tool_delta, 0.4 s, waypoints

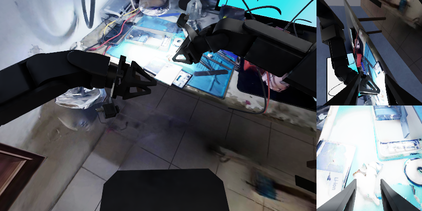R 68 355 422, -66 69 30, 42 0 91, 38. L -25 301 235, 92 40 1, -40 92 4, 40. Base. Camera 374, 0 86 51, 100 0 0

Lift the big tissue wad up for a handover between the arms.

R495501502500501500499 L500500500500500500500 B500500500
